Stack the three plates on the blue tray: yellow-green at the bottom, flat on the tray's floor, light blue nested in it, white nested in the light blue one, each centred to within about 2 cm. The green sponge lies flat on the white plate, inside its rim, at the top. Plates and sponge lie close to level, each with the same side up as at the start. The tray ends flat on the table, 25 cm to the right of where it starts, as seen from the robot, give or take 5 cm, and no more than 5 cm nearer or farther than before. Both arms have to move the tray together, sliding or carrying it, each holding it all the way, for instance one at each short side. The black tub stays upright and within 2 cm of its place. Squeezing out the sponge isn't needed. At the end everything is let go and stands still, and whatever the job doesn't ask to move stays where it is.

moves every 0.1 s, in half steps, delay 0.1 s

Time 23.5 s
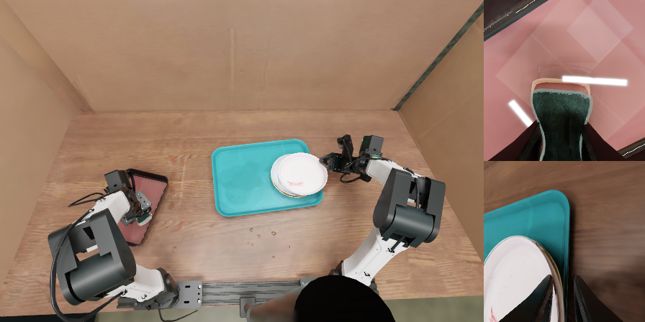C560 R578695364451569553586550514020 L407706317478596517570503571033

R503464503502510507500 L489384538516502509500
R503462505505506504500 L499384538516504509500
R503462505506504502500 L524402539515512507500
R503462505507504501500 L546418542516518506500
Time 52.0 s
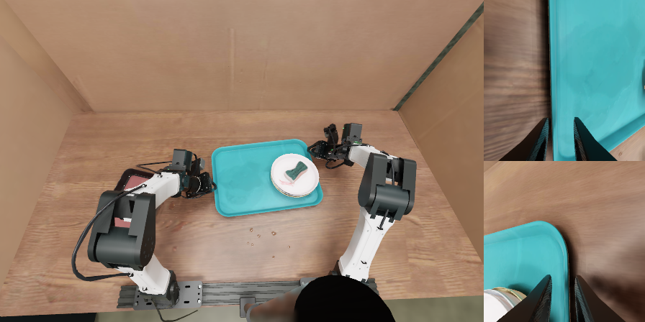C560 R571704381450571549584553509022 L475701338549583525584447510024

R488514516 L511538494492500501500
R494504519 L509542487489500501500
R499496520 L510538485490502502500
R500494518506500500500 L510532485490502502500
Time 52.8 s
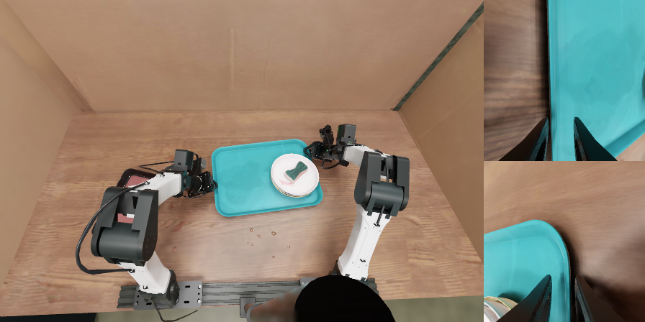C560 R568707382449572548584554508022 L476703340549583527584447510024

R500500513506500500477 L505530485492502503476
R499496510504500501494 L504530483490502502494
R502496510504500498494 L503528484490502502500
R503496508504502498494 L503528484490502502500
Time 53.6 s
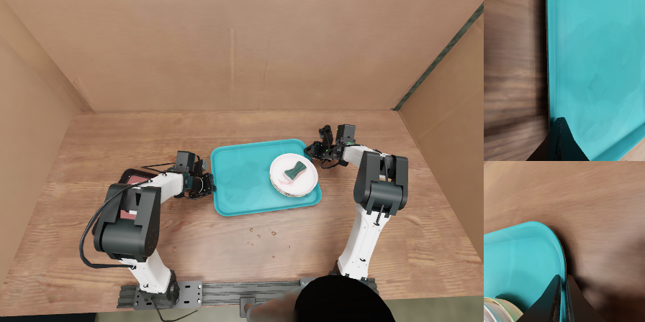C560 R568708383449571548583554509007 L477706338549584523584447512000

R531462503 L524474502
R550462503 L536472510
R565462501 L547468516507500501500
R589466500507504495494 L560468520508500499500
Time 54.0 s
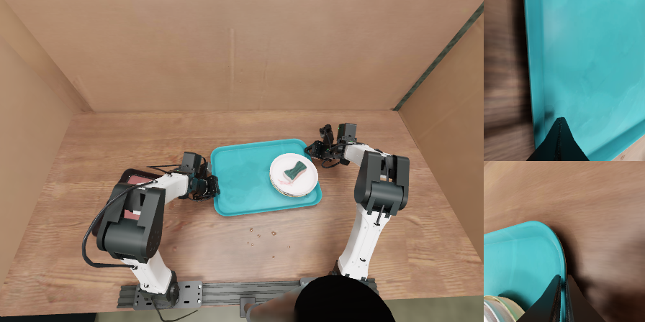C560 R569706383447571546582556509006 L481706335549585519585448512000

R604470502508504494494 L569468527511498499500
R607476502510504495494 L576468531511498499500
R608482500511502494495 L579472531508496499500
R605486498509500492495 L580480529506496500500
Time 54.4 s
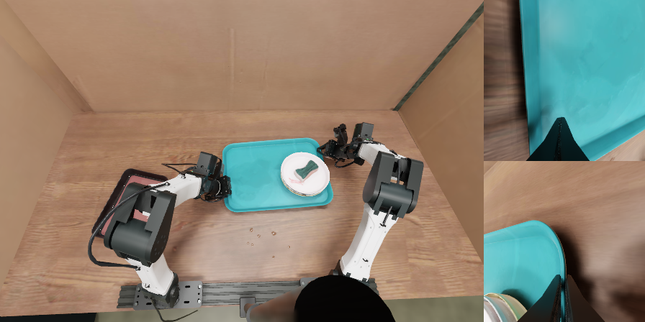C560 R582704382448571548582557505006 L493704335550585519585448508000

R605484498509498492495 L580486527504494501500
R605482498511498491495 L578488525504494501500
R606484496511498491495 L580486527506494500500
R607484495511498491495 L582486528506496500500
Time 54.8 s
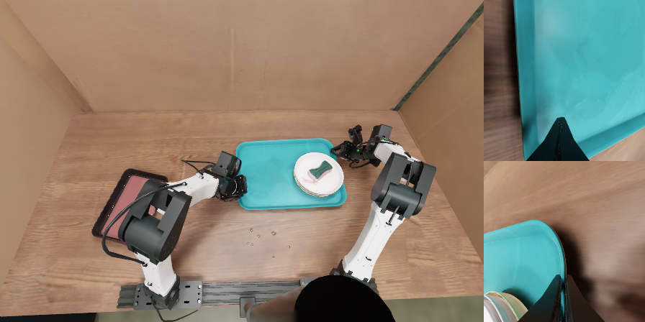C560 R596704381448571548582558503005 L506704335549585518586449507000

R609484496511498491495 L583486526506496500500
R609484493512498489495 L584486525506496500500
R609484493512498489495 L583488524504496498500
R603482494512498489495 L577488524504496498500
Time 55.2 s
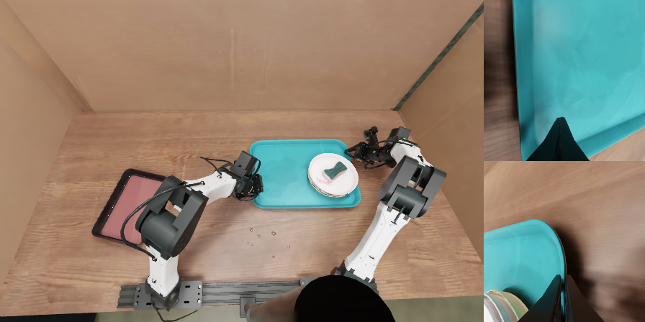C560 R613705379449570549581558501005 L522704336550585518585448505000

R599482495512498489495 L571490522503496500500
R582484497512496489495 L557492520504494501500
R568486498513496488495 L548492520506494500500
R548494499512494486495 L531502519504494501500
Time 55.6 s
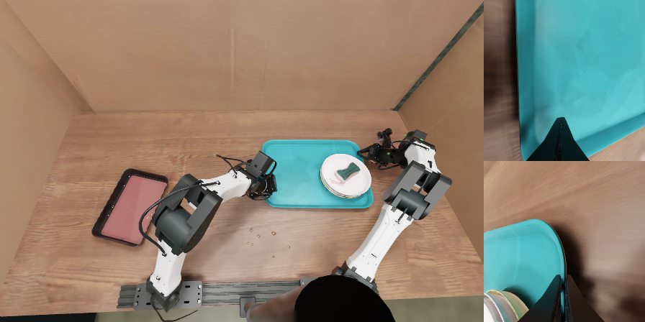C560 R623705378449570550581559499005 L531704336550585517585448505000

R537498500512494486495 L521508521506496500500
R531502500512494486495 L513512522506496500500
R530506499510494485495 L510512519504496498500
R528502501510494485495 L508504518
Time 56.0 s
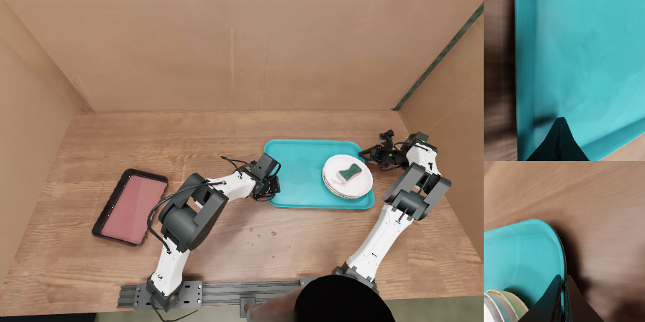C560 R624707378448569550580560499005 L533707337550585518586449506000

R528498501510494485495 L507498516
R528496501512494484495 L507494516
R528496501512494484495 L507492516
R528492501512494484519 L507490516506498500524
R528488501510494485519 L508484515506500500524
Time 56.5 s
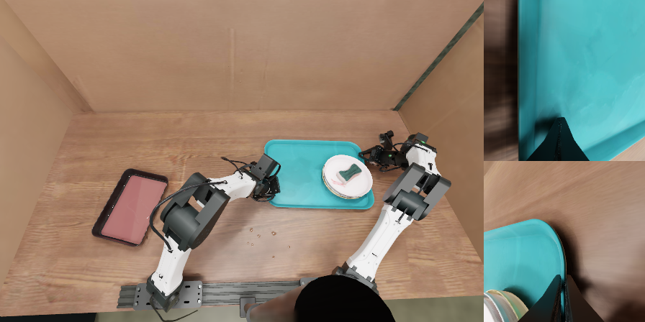C560 R625708378449569551580560500008 L534708337550585518586449506004

R522490495505496488513 L504488511504500501515
R515496489 L496498505
R515480479 L487478500
R525462468 L477458493
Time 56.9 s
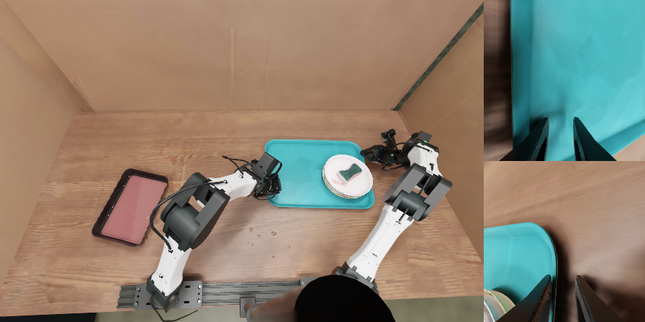C560 R628707379452571552585553505023 L535707338550584519585448506023

R527436468509506502517 L474432493508496499516
R528414477520510501517 L480408496518492497516
R513392482520510504520 L483394498521490497521
R496376489518508507513 L484398500518490500514
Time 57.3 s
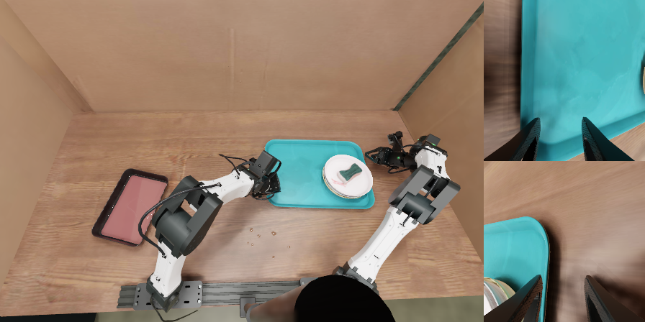C560 R633704375455571555586552503042 L532699338549584523585448506042

R488376495513504509540 L488410495509494502540
R484382497509502511540 L493414496506496502540
R485412495506502511523 L500424506508498497524
R492428501509502508506 L508434509511498494505
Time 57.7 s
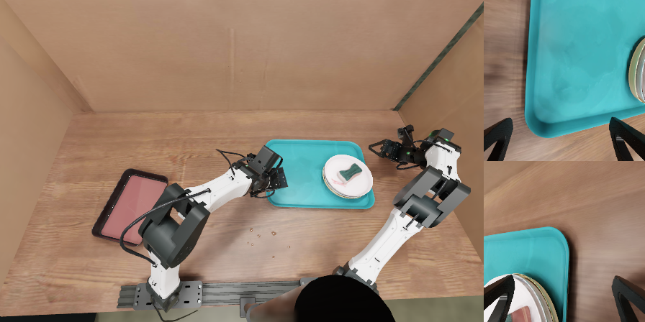C560 R633692375457569558586552503090 L530690337545585526587451507091

R490438499509502508500 L506452505508500494500
R492440501509502508500 L503462503507500495500
R492440501510500506500 L502464501507500495500
R492440501510500506500 L502464501507500495500
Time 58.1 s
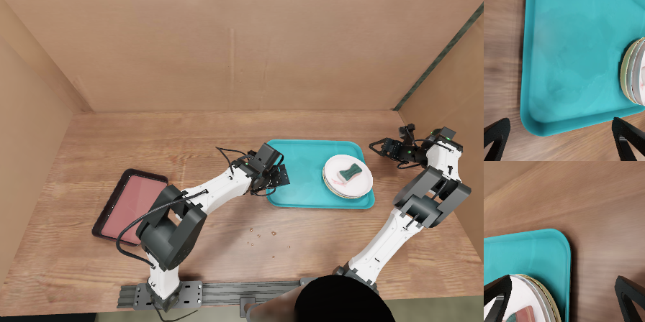C560 R633691375456569558585552502093 L530687337546584528586450507094

R494446500510500503500 L502468501505500497500
R497460500507500504500 L502480501
R498482499 L502492501
R501504498
